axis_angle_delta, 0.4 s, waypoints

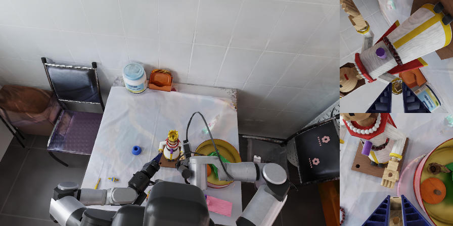R 352 -74 195, 44 14 -88, 31 -95 0, 18. L 392 65 145, 85 -46 -27, 0 51 -86, 16. Camera 28 0 1264, 49 3 -87, 11 -99 2

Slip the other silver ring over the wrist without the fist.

right position: 0.0 0.0 0.0; gripper: 0.0
left position: 0.5 0.0 -0.1; rotation: -0.43 0.90 0.11 0.3; gripper: 1.4
